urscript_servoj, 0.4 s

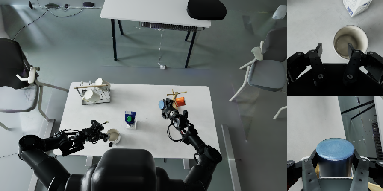R joints 43 -24 37 69 -6 -19 -19, 543 -183 160, 71 32 -63, 70 -18 69, 64. L joints -58 49 6 -109 83 -20 24, 329 204 119, 41 -28 -87, -56 -83 1, 59. Camera 19 -46 1272, 47 1 -88, 6 -100 2
servoj([0.7537, -0.4183, 0.6493, 1.2043, -0.1121, -0.3397, -0.3260]) # right
rq_move(71) # right
servoj([-1.0190, 0.8483, 0.1129, -1.8957, 1.4548, -0.3477, 0.4169]) # left
rq_move(86) # left

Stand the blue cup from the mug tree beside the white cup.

servoj([0.8014, -0.4289, 0.6372, 1.4452, -0.1306, -0.5654, -0.3774]) # right
rq_move(188) # right
servoj([-1.0839, 0.8127, 0.0585, -1.8028, 1.4111, -0.4057, 0.2520]) # left
rq_move(0) # left
